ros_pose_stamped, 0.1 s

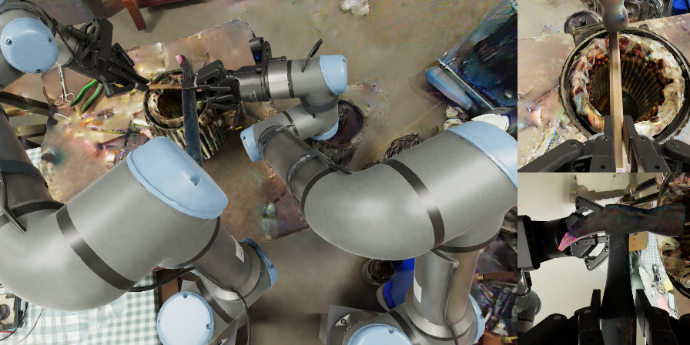R 460 253 313, -13 98 -16, -10 -17 -98, 33. L 495 392 261, 12 -53 -84, -98 -22 0, 11. Camera 79 -2 978, 31 12 -94, 15 -99 -7
right_pose: {position: {x: 0.4599, y: 0.2526, z: 0.3134}, orientation: {x: -0.761, y: -0.006, z: 0.081, w: 0.643}}
right_gripper: {position: 0.0327}
left_pose: {position: {x: 0.4948, y: 0.3917, z: 0.2612}, orientation: {x: 0.749, y: -0.599, z: 0.222, w: 0.176}}
left_gripper: {position: 0.0112}

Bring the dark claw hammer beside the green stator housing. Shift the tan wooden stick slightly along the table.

right_pose: {position: {x: 0.4598, y: 0.2516, z: 0.3137}, orientation: {x: -0.762, y: -0.006, z: 0.082, w: 0.643}}
right_gripper: {position: 0.0000}
left_pose: {position: {x: 0.4948, y: 0.3905, z: 0.2569}, orientation: {x: 0.749, y: -0.598, z: 0.222, w: 0.178}}
left_gripper: {position: 0.0002}
